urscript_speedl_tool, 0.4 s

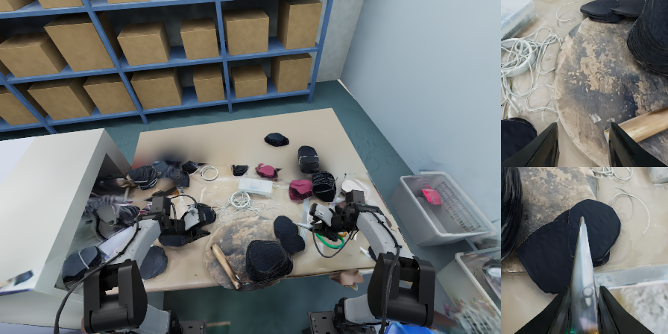R 221 779 354, -64 73 23, 35 1 94, 23. L -194 767 349, 75 61 25, 30 1 -95, 40. Camera 895, -2 76 65, 100 3 0

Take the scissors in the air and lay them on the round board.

speedl(in_tool([0.105, -0.017, 0.102, 0.28, -0.01, -0.25]), a=5) # right
rq_move(255) # right
speedl(in_tool([-0.005, 0.000, 0.014, -0.03, 0.01, 0.03]), a=5) # left
rq_move(151) # left
